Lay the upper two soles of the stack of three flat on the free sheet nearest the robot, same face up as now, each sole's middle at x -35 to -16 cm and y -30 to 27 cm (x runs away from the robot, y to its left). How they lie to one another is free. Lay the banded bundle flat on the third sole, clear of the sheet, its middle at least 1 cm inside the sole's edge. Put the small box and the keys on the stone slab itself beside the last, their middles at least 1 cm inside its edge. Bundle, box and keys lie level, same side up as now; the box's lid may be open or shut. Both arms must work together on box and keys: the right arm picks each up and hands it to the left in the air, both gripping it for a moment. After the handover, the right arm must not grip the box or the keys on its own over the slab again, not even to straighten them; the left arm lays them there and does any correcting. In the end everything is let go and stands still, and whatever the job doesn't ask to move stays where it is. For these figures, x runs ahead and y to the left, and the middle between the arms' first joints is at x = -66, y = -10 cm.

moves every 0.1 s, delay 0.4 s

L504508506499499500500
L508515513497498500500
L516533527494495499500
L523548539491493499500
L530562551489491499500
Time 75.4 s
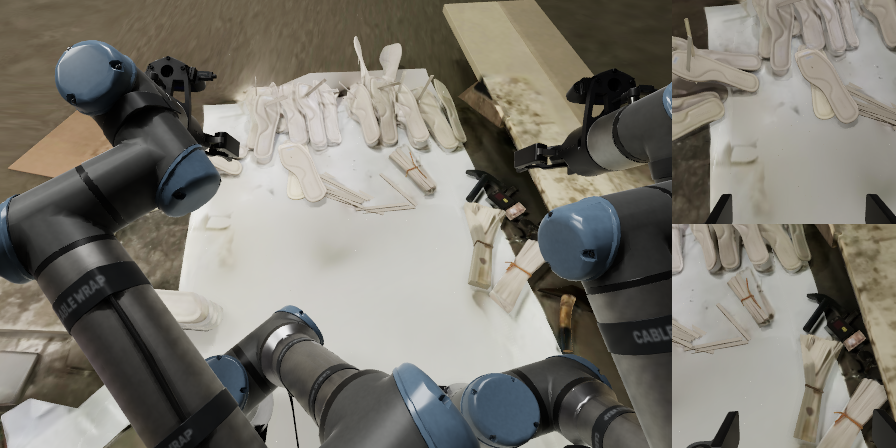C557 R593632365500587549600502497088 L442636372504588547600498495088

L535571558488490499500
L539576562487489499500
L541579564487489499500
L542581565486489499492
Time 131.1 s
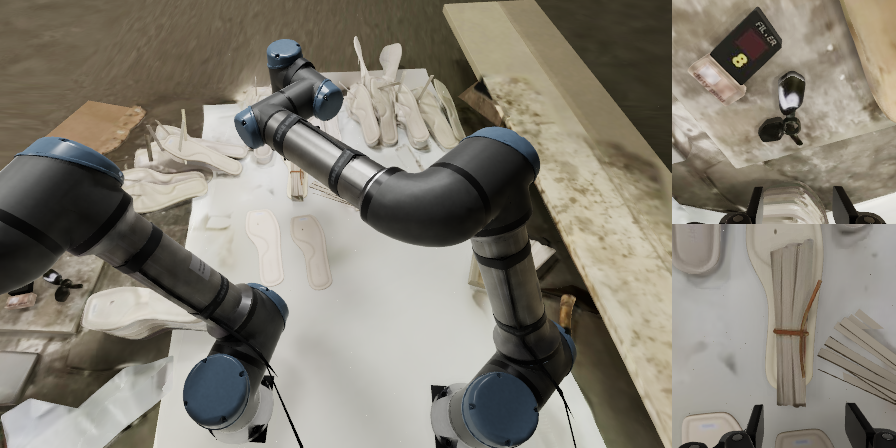C557 R473701432500600500600500508058 L321696351543588480542500591050

done
